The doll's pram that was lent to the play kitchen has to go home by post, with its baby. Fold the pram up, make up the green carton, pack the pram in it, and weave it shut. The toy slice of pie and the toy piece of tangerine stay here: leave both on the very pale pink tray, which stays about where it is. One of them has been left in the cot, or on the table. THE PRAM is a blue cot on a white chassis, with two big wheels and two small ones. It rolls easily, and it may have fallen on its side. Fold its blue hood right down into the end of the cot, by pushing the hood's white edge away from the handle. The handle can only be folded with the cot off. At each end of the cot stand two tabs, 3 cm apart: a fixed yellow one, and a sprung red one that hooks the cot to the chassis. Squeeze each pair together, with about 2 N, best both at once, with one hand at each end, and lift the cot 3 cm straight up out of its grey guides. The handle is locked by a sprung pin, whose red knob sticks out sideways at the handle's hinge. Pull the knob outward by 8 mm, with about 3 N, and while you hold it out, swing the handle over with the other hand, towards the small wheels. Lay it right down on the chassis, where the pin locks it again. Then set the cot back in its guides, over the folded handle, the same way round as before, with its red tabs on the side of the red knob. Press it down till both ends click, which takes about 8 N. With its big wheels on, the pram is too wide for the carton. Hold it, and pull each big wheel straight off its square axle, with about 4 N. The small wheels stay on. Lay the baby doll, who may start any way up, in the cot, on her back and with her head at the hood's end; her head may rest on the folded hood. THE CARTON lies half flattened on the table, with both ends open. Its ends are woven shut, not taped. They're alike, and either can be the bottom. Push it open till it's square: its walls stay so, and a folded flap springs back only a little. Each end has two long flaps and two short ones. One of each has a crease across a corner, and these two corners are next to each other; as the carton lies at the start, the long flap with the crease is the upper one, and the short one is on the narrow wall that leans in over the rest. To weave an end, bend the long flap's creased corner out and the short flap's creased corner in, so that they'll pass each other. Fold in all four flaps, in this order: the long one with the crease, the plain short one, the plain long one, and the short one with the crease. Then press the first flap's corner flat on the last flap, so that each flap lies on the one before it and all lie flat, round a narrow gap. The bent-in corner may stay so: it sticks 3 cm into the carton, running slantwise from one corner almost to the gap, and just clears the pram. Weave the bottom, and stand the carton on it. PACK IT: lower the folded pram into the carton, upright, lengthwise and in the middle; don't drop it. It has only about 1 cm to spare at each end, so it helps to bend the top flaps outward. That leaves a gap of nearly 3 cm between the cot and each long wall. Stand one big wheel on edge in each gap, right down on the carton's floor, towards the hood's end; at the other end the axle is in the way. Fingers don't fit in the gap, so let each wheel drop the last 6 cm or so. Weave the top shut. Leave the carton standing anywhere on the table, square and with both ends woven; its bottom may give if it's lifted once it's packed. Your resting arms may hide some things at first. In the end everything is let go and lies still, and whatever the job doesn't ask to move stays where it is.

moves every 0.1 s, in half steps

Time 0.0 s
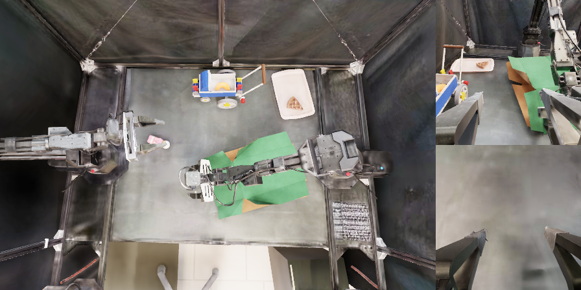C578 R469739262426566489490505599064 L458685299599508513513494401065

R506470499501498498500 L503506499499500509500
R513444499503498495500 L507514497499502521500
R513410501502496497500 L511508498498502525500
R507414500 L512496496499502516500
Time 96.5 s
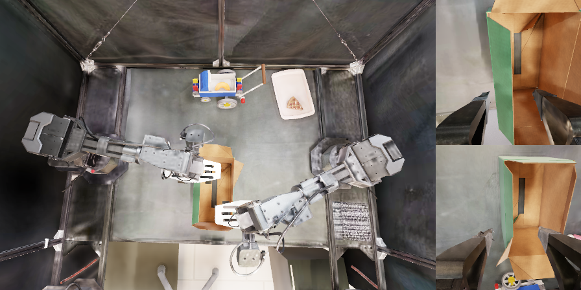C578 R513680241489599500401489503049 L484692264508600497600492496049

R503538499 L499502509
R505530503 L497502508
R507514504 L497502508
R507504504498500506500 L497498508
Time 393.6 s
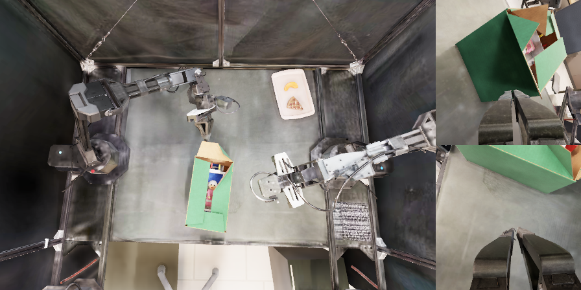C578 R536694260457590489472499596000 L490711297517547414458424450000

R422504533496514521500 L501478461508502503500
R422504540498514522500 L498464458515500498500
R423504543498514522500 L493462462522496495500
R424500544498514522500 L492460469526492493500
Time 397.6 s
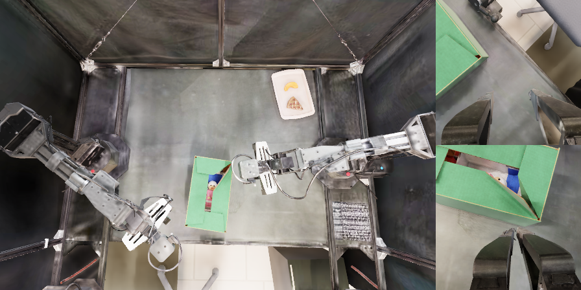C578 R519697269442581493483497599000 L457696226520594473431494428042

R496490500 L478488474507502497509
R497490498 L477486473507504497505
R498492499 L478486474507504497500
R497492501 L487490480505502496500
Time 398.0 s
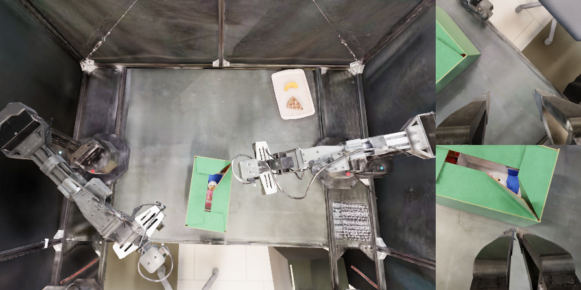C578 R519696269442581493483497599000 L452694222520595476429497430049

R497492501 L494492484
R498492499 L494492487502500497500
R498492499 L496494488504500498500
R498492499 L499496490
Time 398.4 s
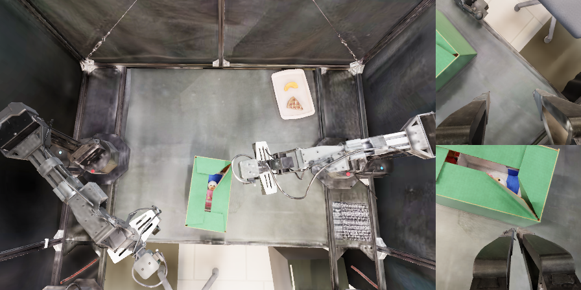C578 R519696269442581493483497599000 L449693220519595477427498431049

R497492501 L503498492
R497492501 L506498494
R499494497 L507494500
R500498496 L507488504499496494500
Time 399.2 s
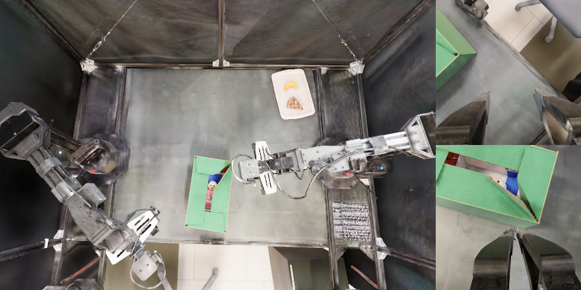C578 R518696269441581493483496598000 L449692220520595477428499431049

R503498495 L506494502
R503500495 L504494500
R504500498 L504494500
R505500496 L506494502
R505498496 L504494500
R503498495 L504494500
R503500495 L506494502
R504500498 L506494502
R505498496 L504494500
R505498496 L504494500
R505500496 L504494500
R505498496 L506494502
R505498496 L504494500
R503500495 L504494500
R505500496 L504494500
R504498498 L506496502
R502498497 L504496500
R504500498 L504498500
R503498495 L503496499
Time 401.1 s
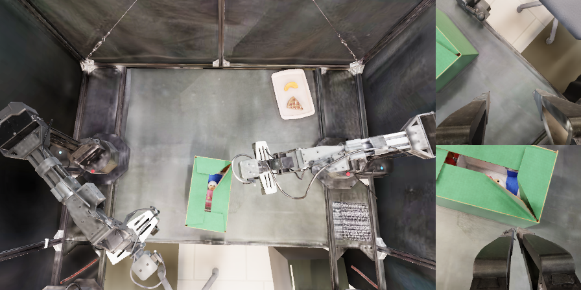C578 R518696269441581493483496599000 L450691220522595477428500430049

R503498495 L502498501
R504498498
R502498497
R503498495
R504498498
R504498498
R502498497
R502498497
R503500495
R489524488
R474550481499498497500
R465568477
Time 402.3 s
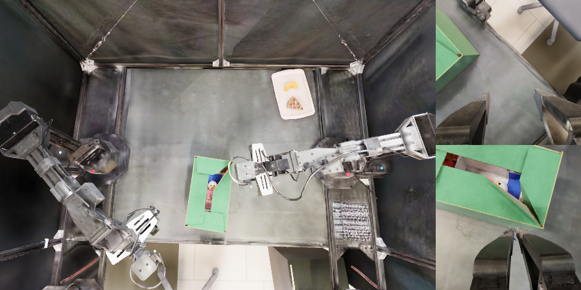C578 R515701268441581493483496598000 L450691220522595477428500430049

R452542498501500498500
R439510518
R451490521500502504500
R453498532
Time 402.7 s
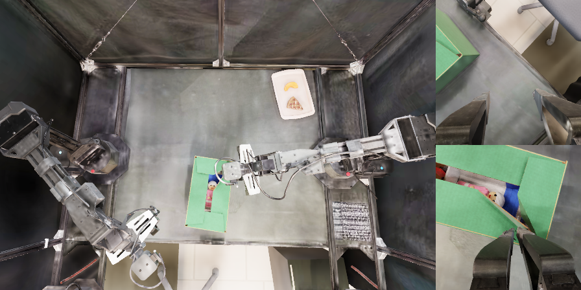C578 R507705269442581493483496598000 L450691220522595477428500430049

R449504536
R458526532
R474544526500502500500
R487532513
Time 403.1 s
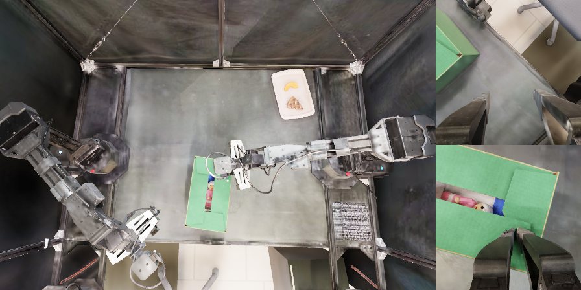C578 R501708273441580493483496598000 L450691220522595477428500430049

R497520508
R505520508
R507522507499502494500
R515478507
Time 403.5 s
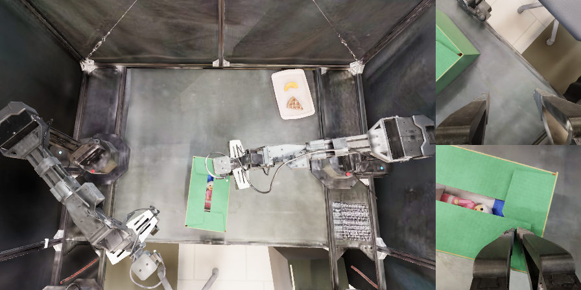C578 R500708273440580493482496598000 L450691220522595477428500430049

R525436509499502497500
R530426509500502500514
R527424510500502504512
R527436510500502504520
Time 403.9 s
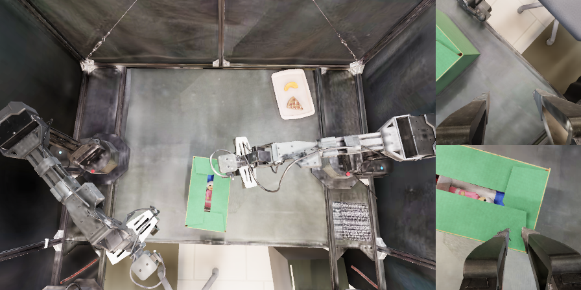C578 R506700274442581493482496598013 L450691220522595477428500430049

R530442509500502504512
R528444508500502504518
R528444508501502503513
R519460507499502502507
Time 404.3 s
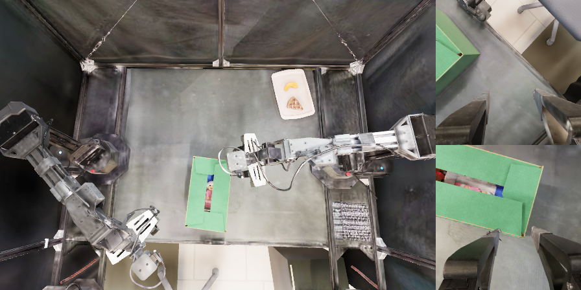C578 R511693275442581493482495598033 L450691220522595477428500430049

R507474507
R502490504
R501494503499500502500
R502494501
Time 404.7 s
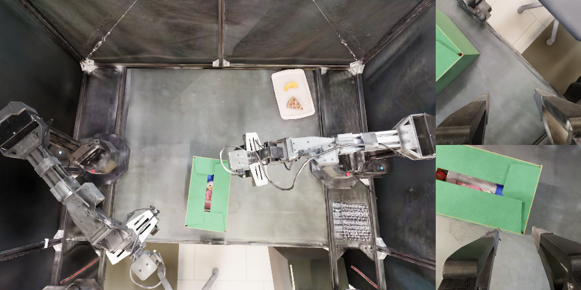C578 R511692275442581493482496598034 L450691220522595477428500430049

R503496502
R502494504
R502494504
R502496504
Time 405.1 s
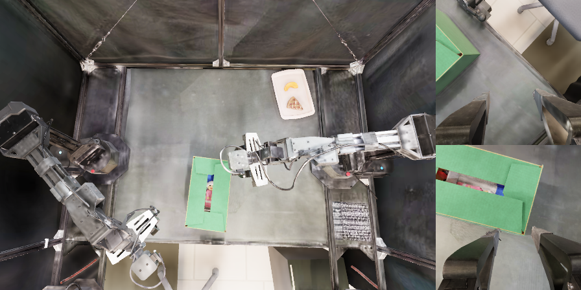C578 R511692274442581493482496598034 L450691220522595477428500430049

R502496504
R502494504
R502496504
R502496504
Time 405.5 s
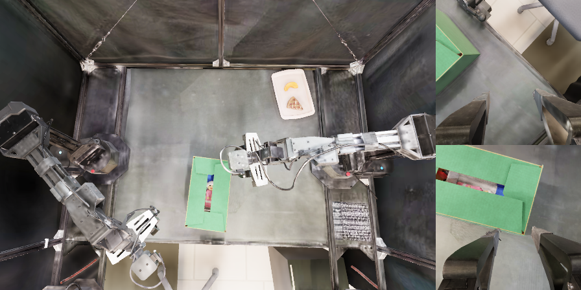C578 R511692274442581493482496598034 L450691220522595477428500430049

R502494504
R502496504
R502494504
R502496504
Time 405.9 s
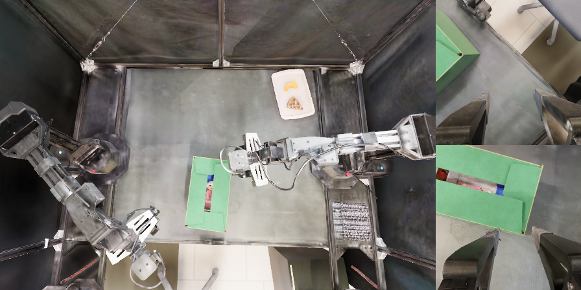C578 R511692274442581493482496598034 L450691220522595477428500430049

R502496504
R502496504
R502496504
R502494504
R502494504
R502494504
R502494504
R502494504
R501496503
R502496504
hold
R501496503
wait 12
done
